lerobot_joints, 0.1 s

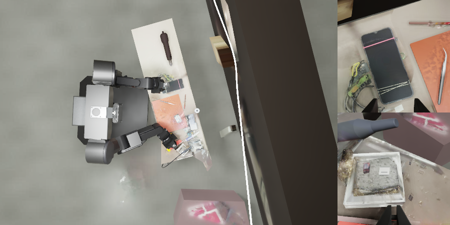R joints -9 -1 25 -70 -28 -66 8, 534 -226 41, 58 -58 -58, -70 -72 2, 4. L joints -14 -1 -6 119 -2 5 -69, 428 182 171, 58 0 -81, 0 -100 0, 31. Torso joints 20. Base. Camera 413 13 2005, 3 0 -100, 100 5 3
{"right_j1.pos": -8.8, "right_j2.pos": -0.7, "right_j3.pos": 24.7, "right_j4.pos": -69.5, "right_j5.pos": -28.3, "right_j6.pos": -65.7, "right_j7.pos": 7.7, "right_grip.pos": 4, "left_j1.pos": -14.2, "left_j2.pos": -1.2, "left_j3.pos": -5.5, "left_j4.pos": 119.2, "left_j5.pos": -1.7, "left_j6.pos": 5.4, "left_j7.pos": -69.4, "left_grip.pos": 31, "t1.pos": 20.0, "forward.pos": 0.0, "left.pos": 0.0, "turn_left.pos": 0.0}

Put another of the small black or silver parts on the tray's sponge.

{"right_j1.pos": -9.6, "right_j2.pos": -0.7, "right_j3.pos": 24.0, "right_j4.pos": -68.3, "right_j5.pos": -28.9, "right_j6.pos": -64.6, "right_j7.pos": 7.2, "right_grip.pos": 0, "left_j1.pos": -14.2, "left_j2.pos": -1.2, "left_j3.pos": -5.5, "left_j4.pos": 119.2, "left_j5.pos": -1.7, "left_j6.pos": 5.4, "left_j7.pos": -69.4, "left_grip.pos": 32, "t1.pos": 20.0, "forward.pos": -0.1, "left.pos": 0.1, "turn_left.pos": 0.0}
